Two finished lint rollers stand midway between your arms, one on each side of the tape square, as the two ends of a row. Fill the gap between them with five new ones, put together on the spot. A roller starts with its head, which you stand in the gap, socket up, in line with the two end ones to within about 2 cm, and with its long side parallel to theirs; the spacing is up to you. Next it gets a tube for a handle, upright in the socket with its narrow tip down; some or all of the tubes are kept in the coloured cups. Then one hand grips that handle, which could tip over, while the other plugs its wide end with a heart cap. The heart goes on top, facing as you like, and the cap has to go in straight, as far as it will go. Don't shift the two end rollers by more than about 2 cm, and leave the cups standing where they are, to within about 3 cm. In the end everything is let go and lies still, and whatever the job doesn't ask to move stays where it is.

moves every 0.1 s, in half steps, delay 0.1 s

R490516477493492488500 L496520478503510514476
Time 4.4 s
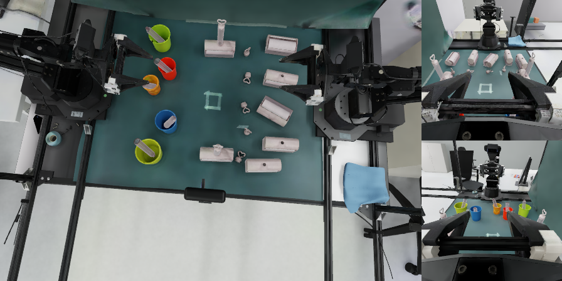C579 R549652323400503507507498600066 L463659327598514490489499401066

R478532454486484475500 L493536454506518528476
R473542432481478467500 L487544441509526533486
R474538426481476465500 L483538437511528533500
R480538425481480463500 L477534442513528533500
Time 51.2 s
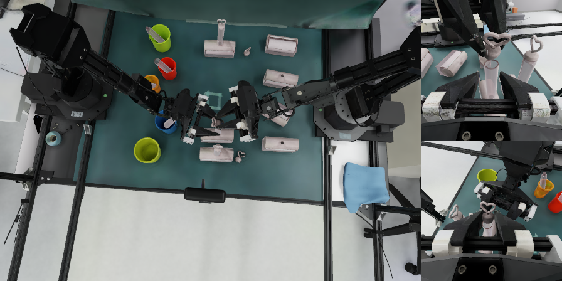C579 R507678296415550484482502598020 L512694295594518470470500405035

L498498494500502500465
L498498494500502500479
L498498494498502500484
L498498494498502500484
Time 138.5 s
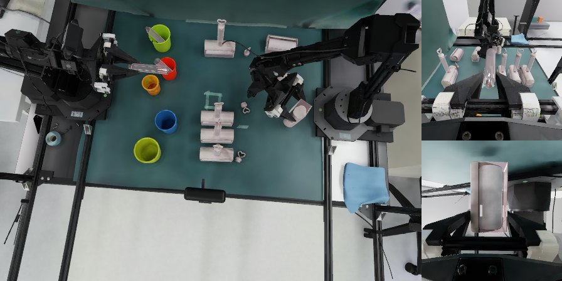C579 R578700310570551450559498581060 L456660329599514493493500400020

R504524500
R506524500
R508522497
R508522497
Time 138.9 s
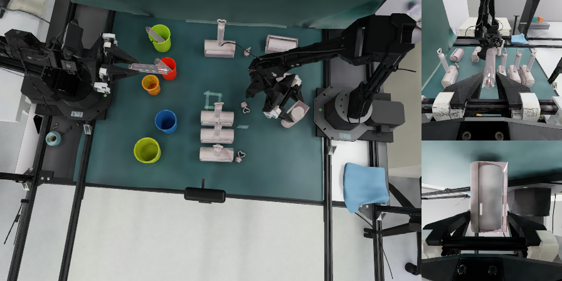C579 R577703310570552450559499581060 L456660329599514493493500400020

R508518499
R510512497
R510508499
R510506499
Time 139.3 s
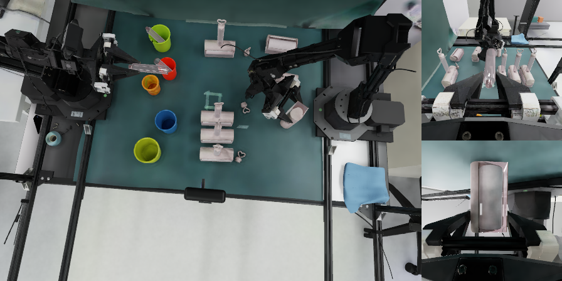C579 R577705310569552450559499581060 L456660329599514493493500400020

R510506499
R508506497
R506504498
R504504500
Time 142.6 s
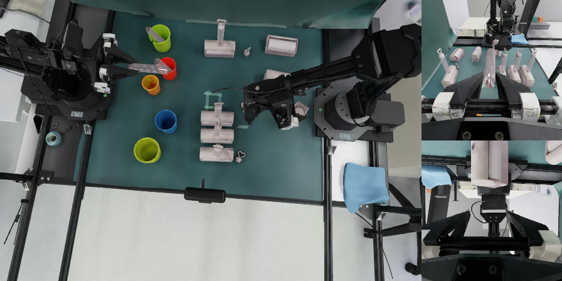C579 R576685311584553511489498599065 L456660329599514493493500400019

R479518486502456504500
R477518484500456502500
R477516484500454502500
R477514482500454502500
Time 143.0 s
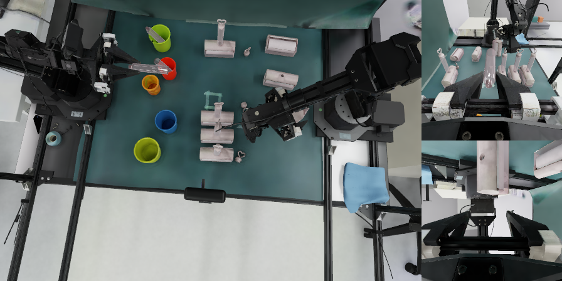C579 R574689308578552533462498593065 L456660329599514493493500400019

R476514480500454502500
R474514478500454502500
R476524478502456502500
R478530480502460502500
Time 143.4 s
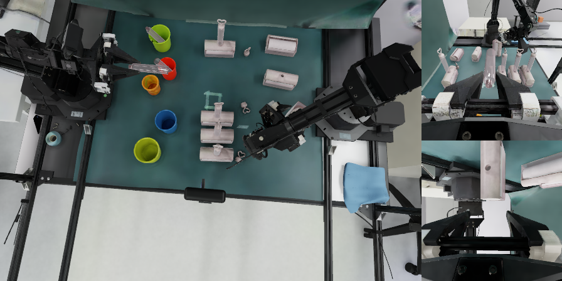C579 R571692304567551554438498579065 L456660329599514493493500400019

R483528481502468502500
R487524487500476500500
R489520491500482500500
R491518493500484500500
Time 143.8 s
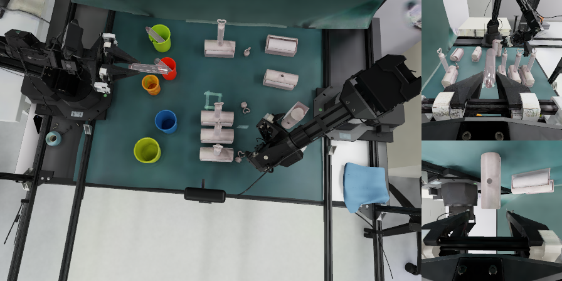C579 R569697302557551564426498568065 L456660329599514493493500400019

R493516492500486500500
R496516494502486500500
R496514496502488500500
R496516494502488500500
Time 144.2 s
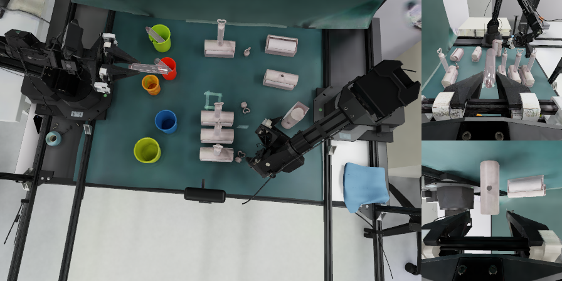C579 R568700300553550569422497562065 L456660329599514493493500400019

R494510496500490500500
R496504498500494500500
hold
hold
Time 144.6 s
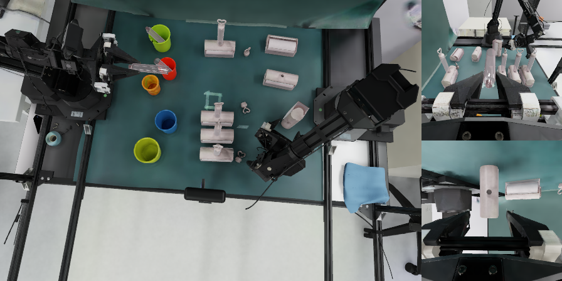C579 R568701300550550570420497559065 L456660329599514493493500400019

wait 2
R511510517
R522520528
R524520530
R520514531
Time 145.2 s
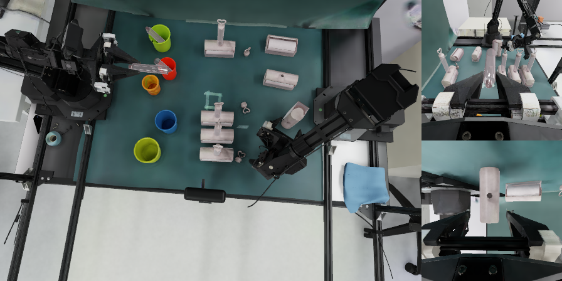C579 R571704303550549572418499558065 L456660329599514493493500400019

R516510527
R514508525
R509506519
R507504517
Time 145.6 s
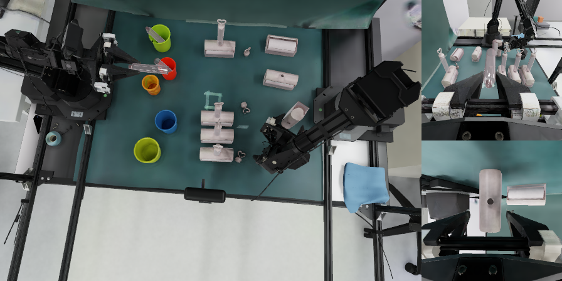C579 R574707307550549572418499557065 L456660329599514493493500400019

R507504515
R505500514
R503502514
R501502516
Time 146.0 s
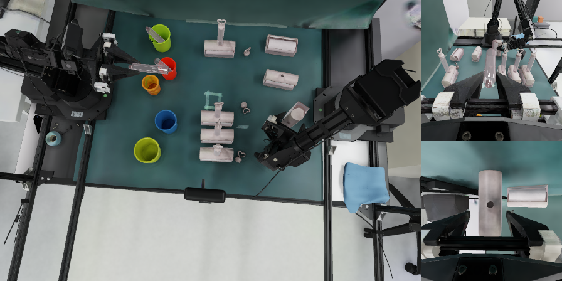C579 R575708308549549572418499557065 L456660329599514493493500400019

R501502514
R501498510
R500496506
R498496504
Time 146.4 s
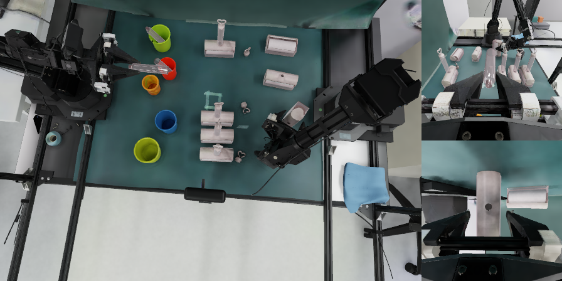C579 R575709310549549571418499557065 L456660329599514493493500400019

R498496504
R500496504
hold
hold
hold
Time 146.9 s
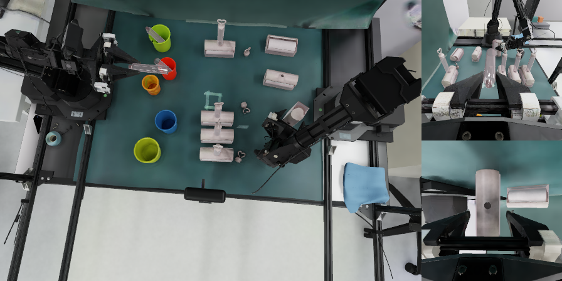C579 R575708310550550571419498558065 L456660329599514493493500400019

hold
hold
R500500500500502500460
R498500498500502500460
R500500500500500500460
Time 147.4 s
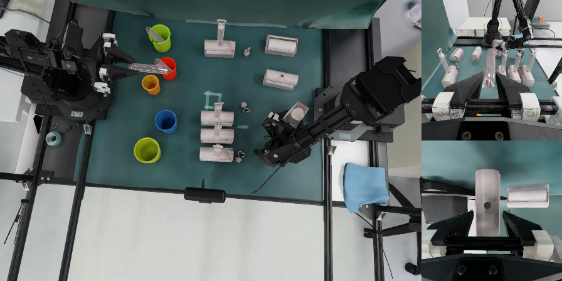C579 R575708310550550571419498559045 L456660329599514493493500400019

R500500498500500500460
R500500500500500500460
R498500500500500500460
R498462500498502502490
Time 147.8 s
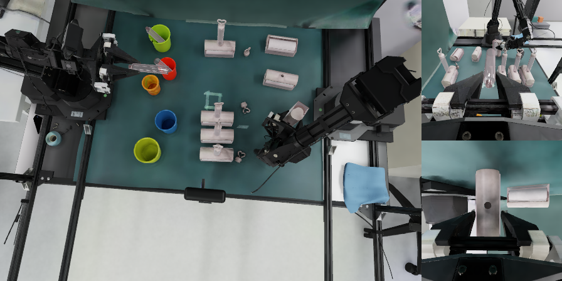C579 R575708310550550571419498559045 L456660329599514493493500400019

R498424500496502504490
R496432502487508513490
R494462504480514522490
R490486507474518528490
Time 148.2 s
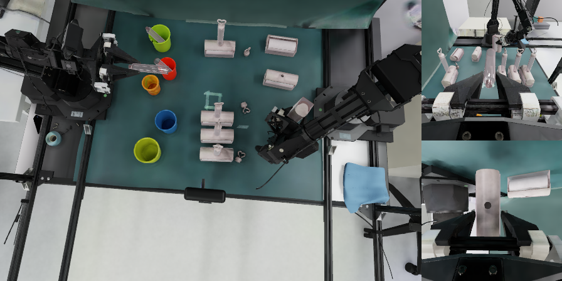C579 R575698311549558565422495563045 L456660329599514493493500400019

R490494507474520530490
R490498507474520530490
R488498505474522532490
R488496503476522532490
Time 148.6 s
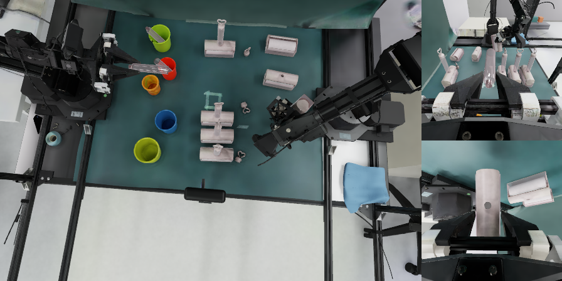C579 R573697312543576549432492573045 L456660329599514493493500400019

R486494503477522534490
R484492503477520534490
R482490503479522534490
R480488504479522534490
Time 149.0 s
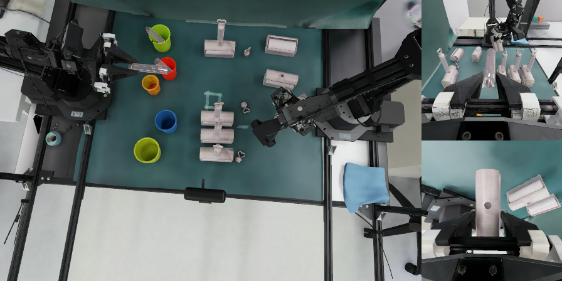C579 R570695313531589532444490582045 L456660329599514493493500400019

R480488504479522536490
R478484504481522536490
R476482504481522536490
R474480504483522537490
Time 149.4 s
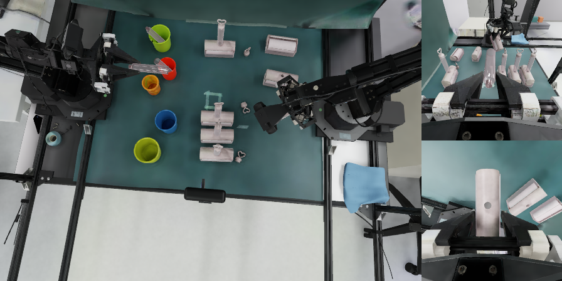C579 R567691314514597518458489590045 L456660329599514493493500400019

R474478506483522537490
R474476506483522537490
R473474508483522537490
R449490510485520535490
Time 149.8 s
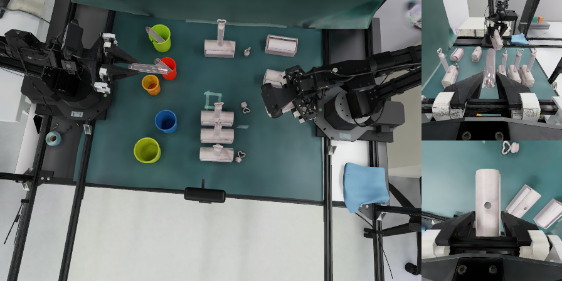C579 R564687316493599508473490596045 L456660329599514493493500400019

R427508510486520533490
R436514507492514523490
R434522509493512519490
R427530510493512519490
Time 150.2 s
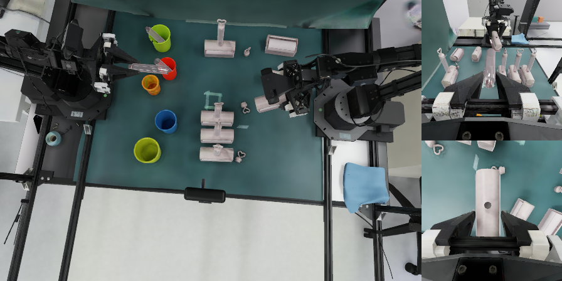C579 R554687318477597504483492598045 L456660329599514493493500400019

R417536514492516521490
R437526511493512515490
R437526515495512516490
R429530519496514520490
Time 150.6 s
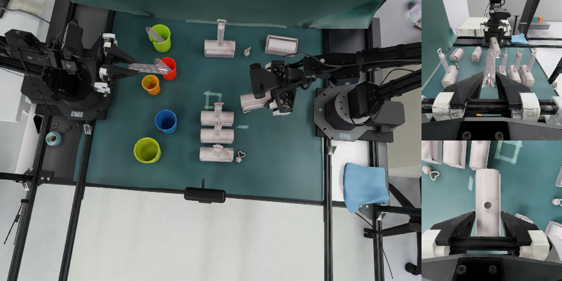C579 R543692320467595503491494599045 L456660329599514493493500400019

R418532524494516525490
R439524519495512516490
R439526521495510514490
R431532521495512516490
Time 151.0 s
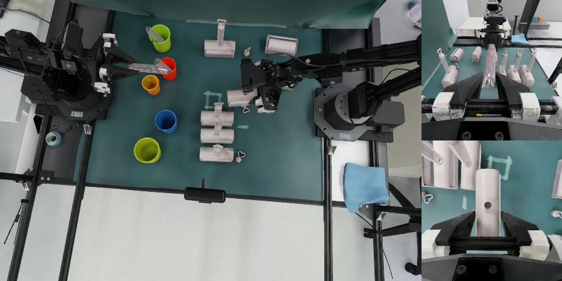C579 R534697324458591503499496600045 L456660329599514493493500400019

R422532526498512520490
R437518521499508516490
R445516512499504510490
R450518506498502506490
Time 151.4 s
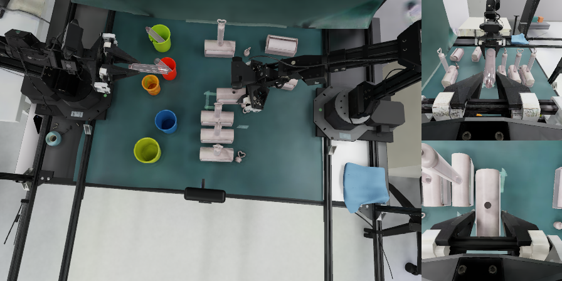C579 R525702327453588504504497600045 L456660329599514493493500400019

R452520504498502506490
R456516503500502506490
R460512503500502506490
R466508503
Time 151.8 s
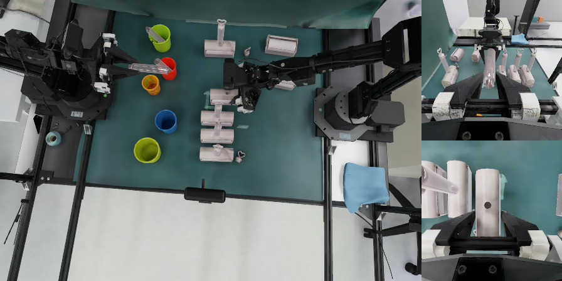C579 R520706328452588505505498600045 L456660329599514493493500400019

R468504502
R470506502
R468504502
R468504502
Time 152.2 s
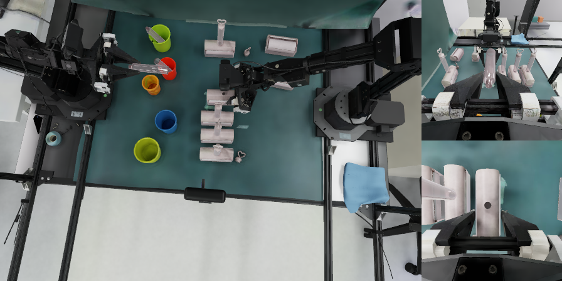C579 R518708328452588505505497600045 L456660329599514493493500400019

R472500502
R480498502
R482496501
R482494501
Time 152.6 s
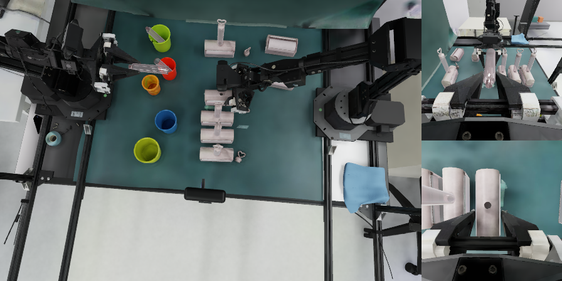C579 R517709328452588505505497600045 L456660329599514493493500400019

R482494501
R482494501
R488496501
R494498500
hold
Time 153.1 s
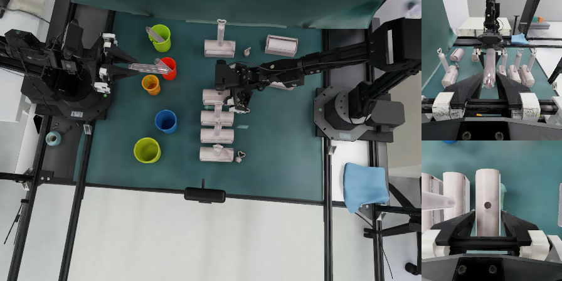C579 R515709329451587505505498600045 L456660329599514493493500400019

hold
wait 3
R500512500
R500522498
R502528496
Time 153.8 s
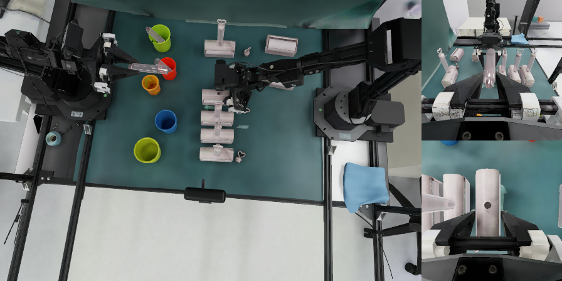C579 R514710329449586505505498600045 L456660329599514493493500400019

R506526498
R510524497
R512524497
R512526497
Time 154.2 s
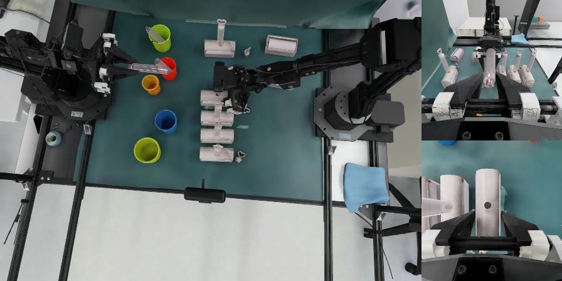C579 R513712329449586505506498600045 L456660329599514493493500400019

R512528495
R512524497
R512518497
R512514497
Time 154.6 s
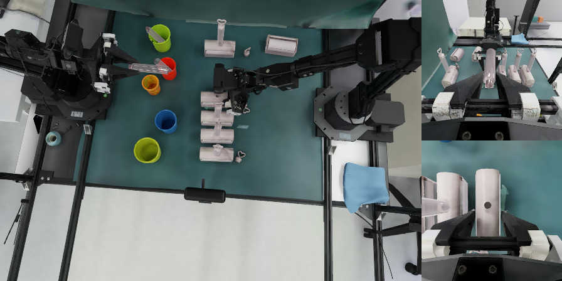C579 R513715329449586505506498600045 L456660329599514493493500400019

R510510497
R512510497
R512510497
R510508497
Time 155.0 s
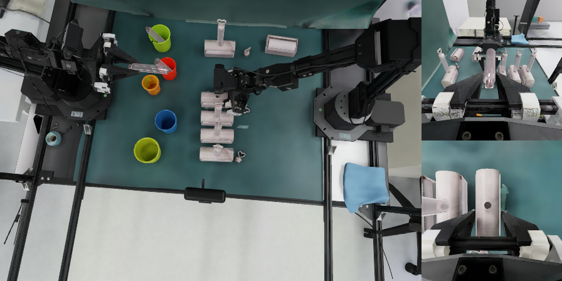C579 R514716329450586505506498600045 L456660329599514493493500400019

R504502498
R502502498
hold
R502502498
hold
R500502498500500500514
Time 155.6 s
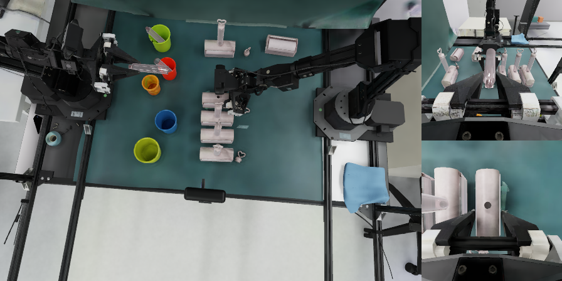C579 R514716329450586505506498600045 L456660329599514493493500400019

R502500498500500500505
hold
hold
hold
